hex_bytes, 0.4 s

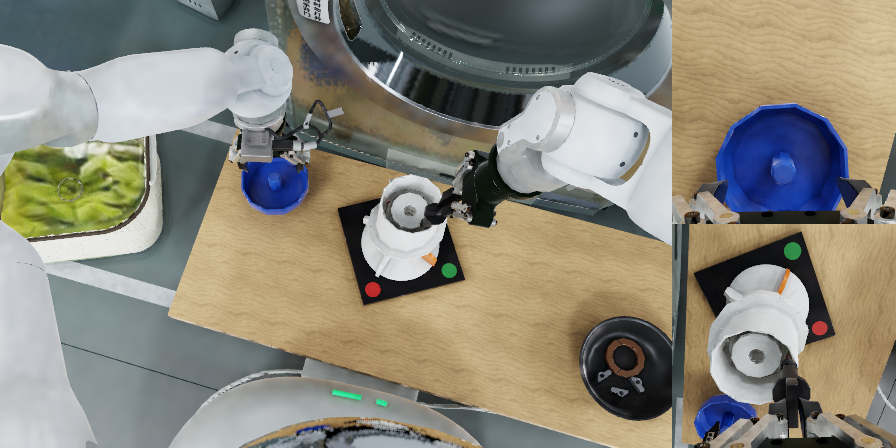R 138 842 305, -33 94 8, -9 5 -99, 8. L -106 1056 454, 0 100 0, -100 0 2, 82. Camera 1264, 0 95 32, 100 0 0

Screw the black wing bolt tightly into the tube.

7226A28826F78BE49AFE080080080080080080023D
